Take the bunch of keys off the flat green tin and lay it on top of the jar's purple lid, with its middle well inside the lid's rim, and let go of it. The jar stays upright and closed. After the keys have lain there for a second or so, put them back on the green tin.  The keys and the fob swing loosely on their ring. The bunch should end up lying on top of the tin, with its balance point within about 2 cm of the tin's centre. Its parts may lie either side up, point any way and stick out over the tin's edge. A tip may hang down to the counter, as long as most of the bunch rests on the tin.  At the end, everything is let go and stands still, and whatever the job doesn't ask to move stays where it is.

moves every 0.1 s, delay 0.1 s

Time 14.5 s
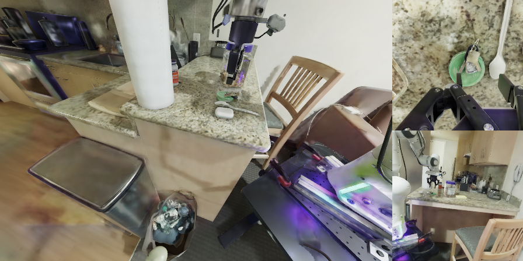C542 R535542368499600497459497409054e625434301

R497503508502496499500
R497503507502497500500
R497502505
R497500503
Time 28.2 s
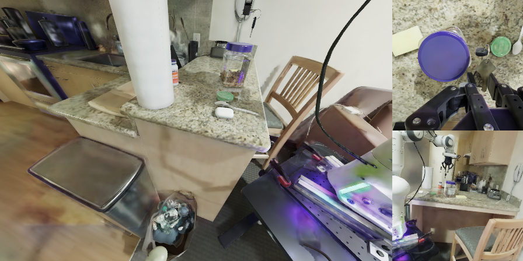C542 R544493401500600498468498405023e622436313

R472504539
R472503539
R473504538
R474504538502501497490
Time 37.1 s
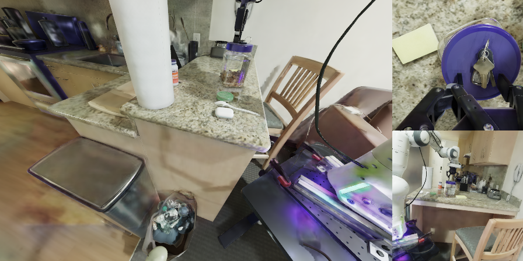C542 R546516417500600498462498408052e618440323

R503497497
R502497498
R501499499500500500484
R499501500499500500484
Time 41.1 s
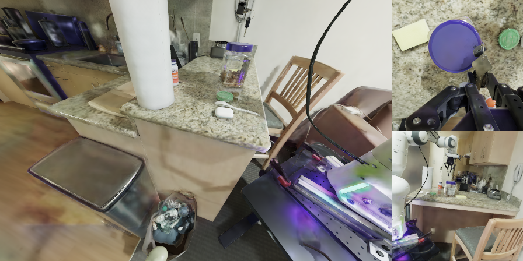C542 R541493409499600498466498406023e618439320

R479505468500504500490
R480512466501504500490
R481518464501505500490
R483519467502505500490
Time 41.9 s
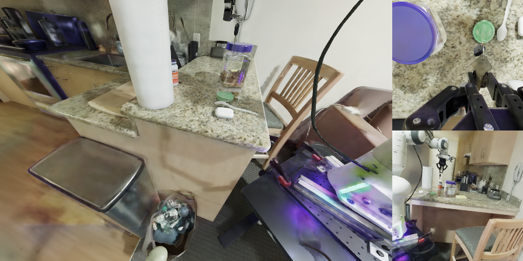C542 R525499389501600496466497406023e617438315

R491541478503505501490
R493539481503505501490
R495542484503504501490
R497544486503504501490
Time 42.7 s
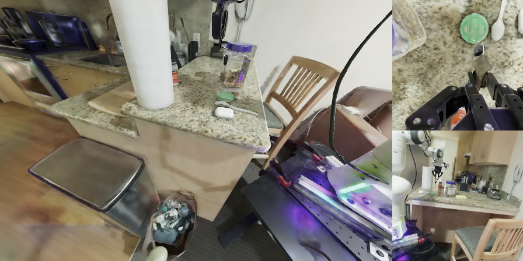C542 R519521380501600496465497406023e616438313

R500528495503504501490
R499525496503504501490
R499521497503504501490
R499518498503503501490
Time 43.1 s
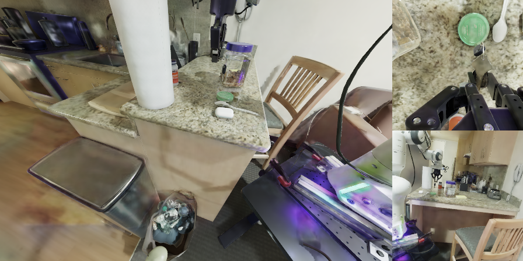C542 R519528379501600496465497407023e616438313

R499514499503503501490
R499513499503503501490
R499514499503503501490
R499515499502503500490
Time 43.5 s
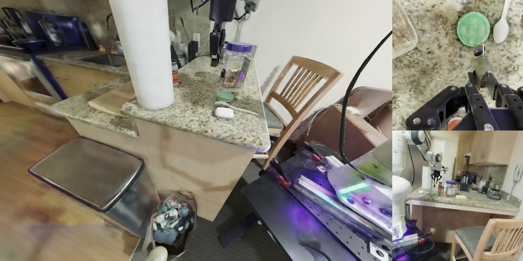C542 R519530378500600496465497407023e615438313

R499515498502503500490
R499512499503503500490
R499509500503503501490
R499506500503503501490
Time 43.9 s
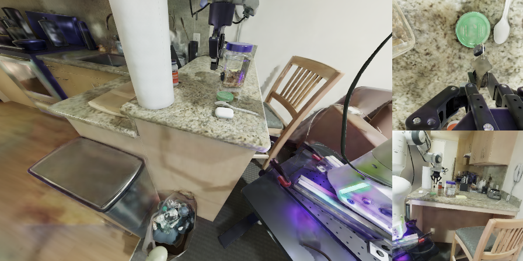C542 R519533378501600496465496406023e615438314

R500505500503503501490
R500505500503503501490
R500505500503503501490
R501504500503503500490
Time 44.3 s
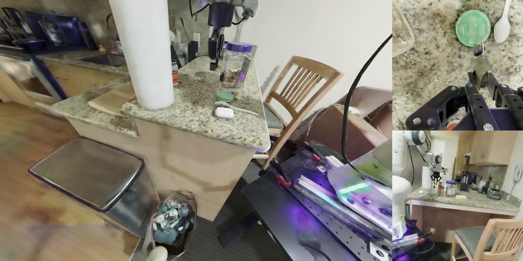C542 R518534378500600496464496407023e615438314

R503502500502502500490
R504499501
R504498501
R503497501
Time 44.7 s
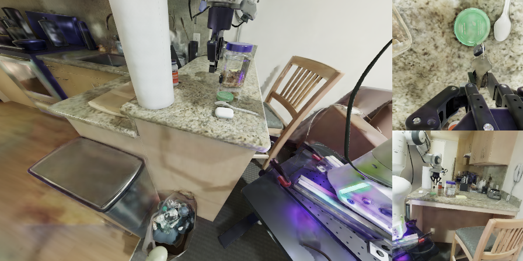C542 R518535377499600498462497408023e615438313

R503497501
R502498501
hold
hold
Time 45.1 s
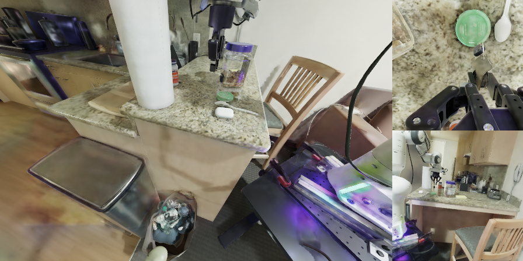C542 R519534377499600499462498408023e615438313

hold
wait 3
R500507501
R500514502
R508518499
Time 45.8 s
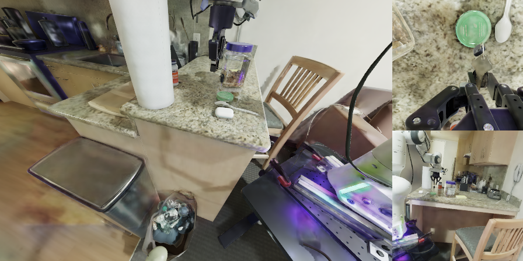C542 R519535377500600498462498408023e616438313

R514520497
R519520494
R523518491
R524518490
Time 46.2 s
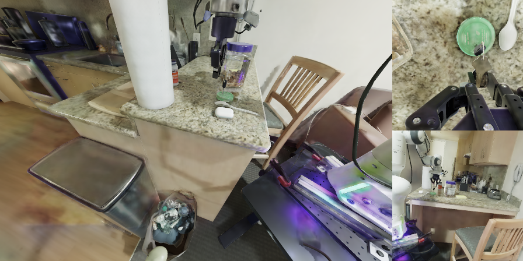C542 R523541377501600498461498408023e616438312

R523518489
R517514491
R512513493
R508512495
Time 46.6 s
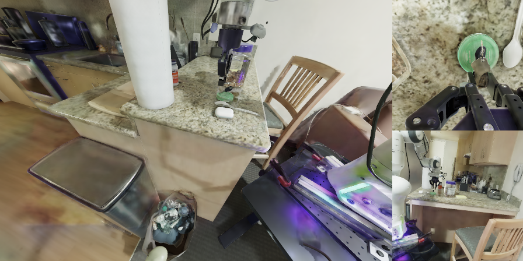C542 R529547374501600499461500408023e618437310

R506512496
R504509497
R503508498
R501507499
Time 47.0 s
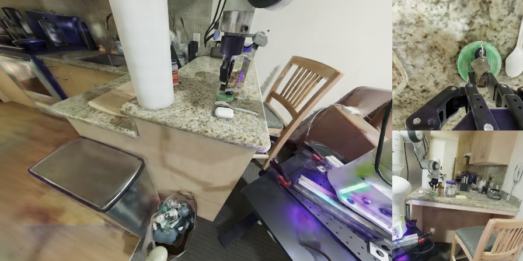C542 R531551373501600499461500408023e619436310

R501507499
R500506499
R500506499
R499506500
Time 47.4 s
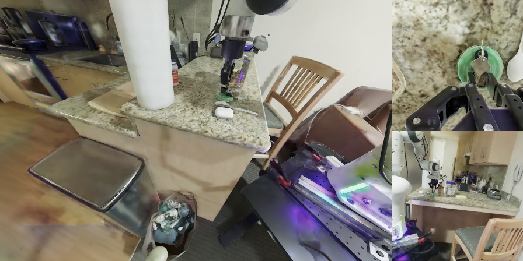C542 R532553373501600499461500408023e619436310

R499504500
R498503500
R497502501
R497501501
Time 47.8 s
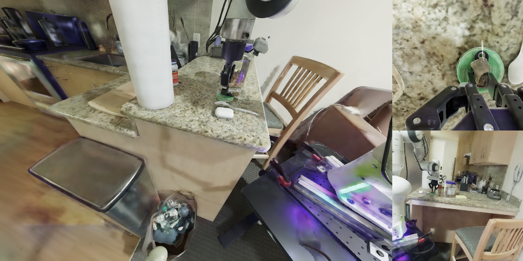C542 R532554373501600499461500408023e619436310

R497501501
R497501501
R497501501
R498501500
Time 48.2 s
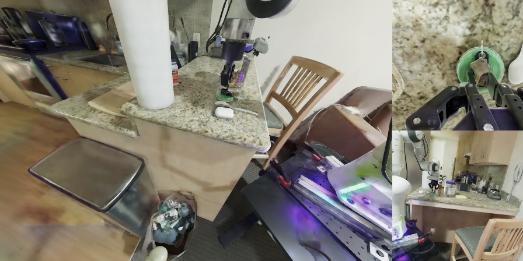C542 R532554373500600499462500408023e619436310

R498501500
R498501500
R498501499
hold
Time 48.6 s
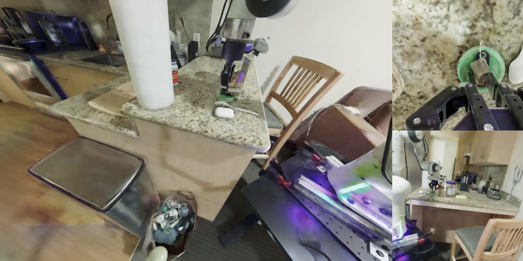C542 R532554373499600499462498407023e619436310

hold
hold
hold
hold
hold
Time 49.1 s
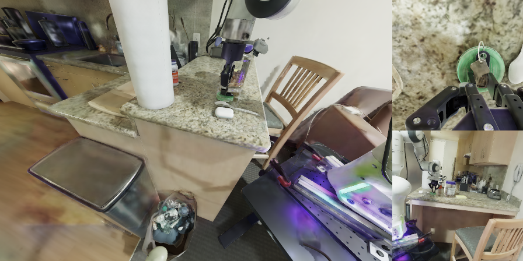C542 R532555373499600498462498407023e619436310

hold
hold
hold
R500499501500500500521
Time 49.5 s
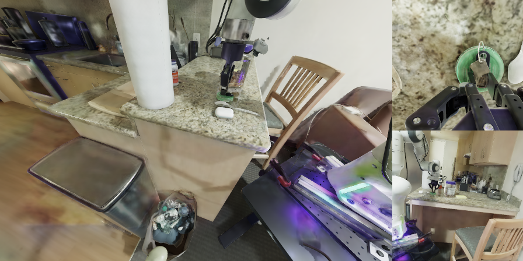C542 R531555373499600498462498407023e619436310

R500499501500500500521
R499499501500500500521
R499499501500500500514
R499499500500500500505
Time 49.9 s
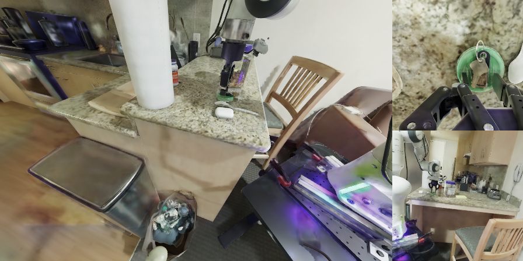C542 R532555373499600498462498407040e619436310

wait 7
R500494500
R500488500
R501473500
R502460498
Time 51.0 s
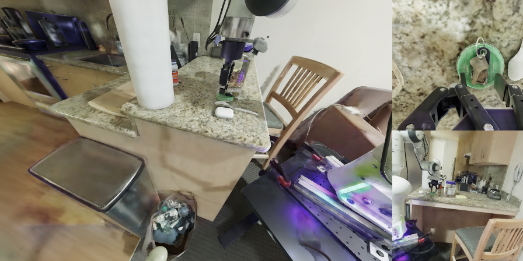C542 R531553373499600499462498407045e619436310

R504451498
R506446497
R507455497
R508466497
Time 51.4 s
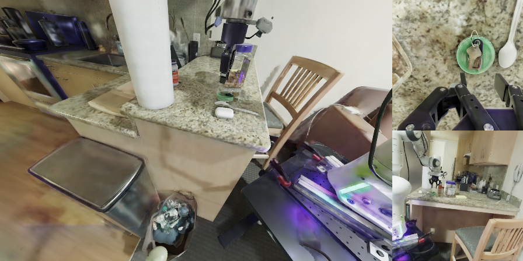C542 R529541374499600498462498408045e621435307

R508480497
R508491498
R507496498
R507498498
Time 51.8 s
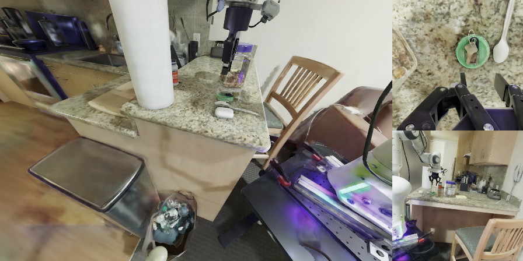C542 R530535373499600499462498408045e623435304

R507498498
R506498498
R506497499
R505497499
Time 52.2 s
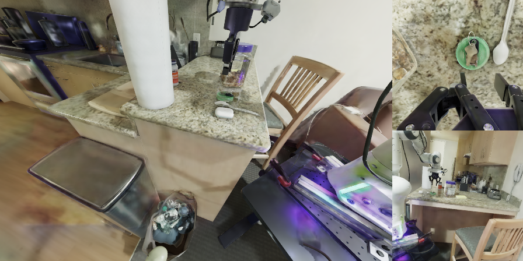C542 R530535373499600498462498408045e623435304

R503497499
R502499499
hold
R501501500
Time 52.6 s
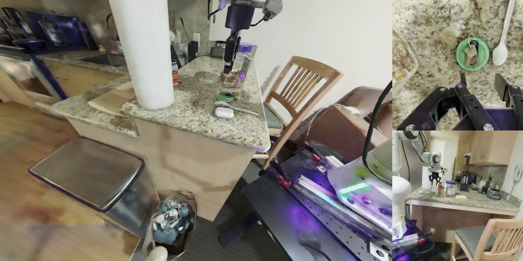C542 R531534373499600498462498407045e624435304

R501502500
R501502500
R501502500
R501502500
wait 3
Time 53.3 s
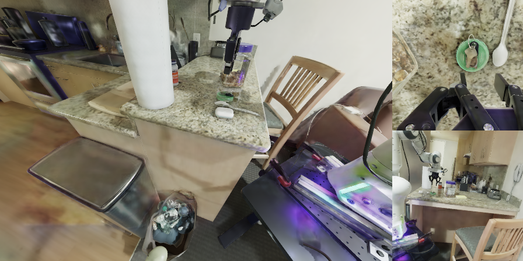C542 R531535373500600498462498407045e624435304

hold
hold
hold
hold
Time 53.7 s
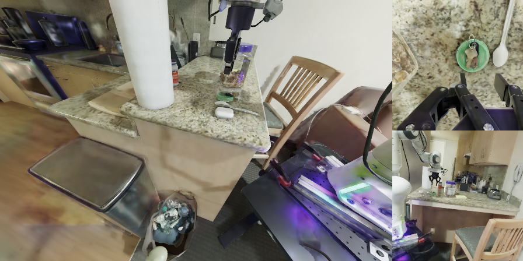C542 R532535373500600498462498407045e624435304

hold
hold
hold
hold
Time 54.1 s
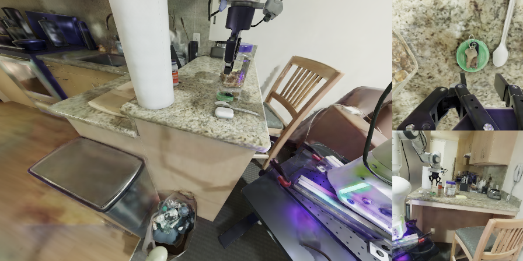C542 R531535373500600498462498407045e624435304

hold
hold
hold
hold
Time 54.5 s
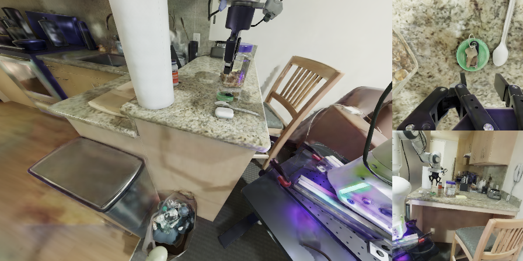C542 R531534373499600498462498407045e624435304

done
